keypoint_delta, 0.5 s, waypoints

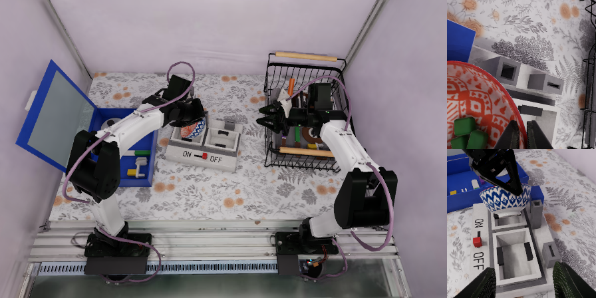R 152 689 517, -85 42 32, 36 1 93, 37. L -49 769 578, 46 75 47, 84 -54 5, 6. Camera 937, 3 87 50, 100 -4 0

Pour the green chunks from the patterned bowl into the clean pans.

R500500500498500496502500504 L452509502554442493576446493
